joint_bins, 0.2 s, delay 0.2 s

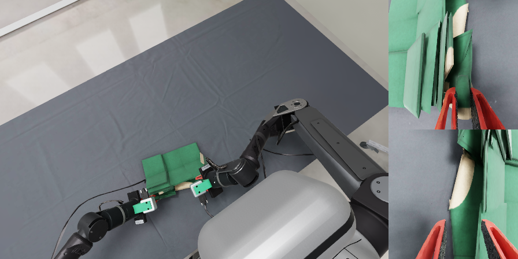R joints 5 153 -40 -60 -84 26, 276 -3 88, 28 46 -84, 96 -17 23, 32. L joints -11 124 -63 -1 41 62, 329 176 72, -5 -66 -75, -94 28 -18, 12. Camera 218 67 926, 27 -19 -94, -58 -82 0

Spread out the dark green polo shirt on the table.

128 128 128 128 128 128 83 128 128 128 128 128 128 0
